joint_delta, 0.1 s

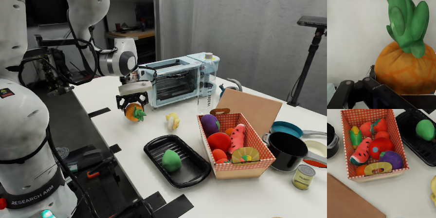R joints 21 16 14 -138 -10 155 -32, 400 289 41, 0 0 -100, -97 25 0, 81. Camera 95 -462 512, 46 74 -50, 83 -55 -4

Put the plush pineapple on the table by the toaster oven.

R499498500497500500499507
